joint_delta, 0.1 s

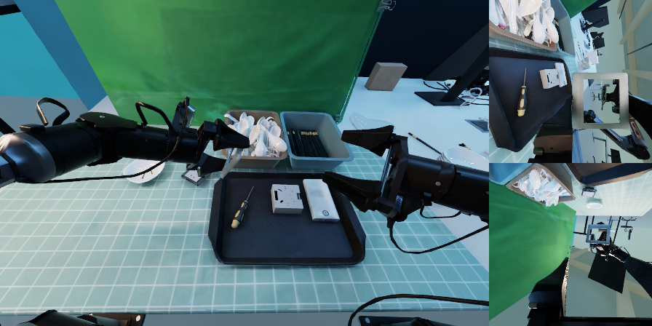R joints -9 54 -34 88 64 69, 238 -136 305, 55 82 -17, -83 54 -14, 99. L joints -12 79 -53 -78 57 31, 287 55 260, 26 -89 -38, -19 -43 88, 88. Camera 16 32 521, 68 -1 -73, 1 -100 2

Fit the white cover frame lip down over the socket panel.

R499498501499505501501 L526537464577500524493
